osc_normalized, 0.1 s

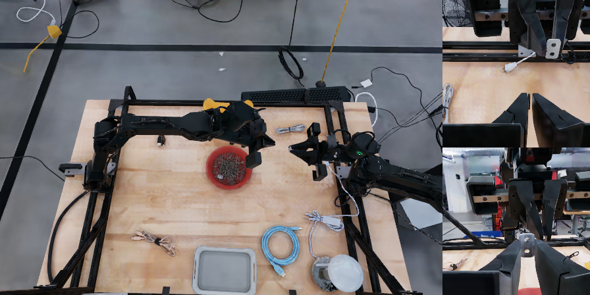R 51 -203 237, 1 99 14, 100 -1 -1, 8. L 72 -139 236, 2 -87 -49, -100 -3 0, 1. Camera -311 7 1015, 43 1 -91, 2 -100 0

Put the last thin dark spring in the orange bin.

[0.000, 0.000, 0.000, 0.000, 0.000, 0.000, 1.00, 0.072, 0.084, -0.031, 0.066, 0.012, 0.045, 1.00]
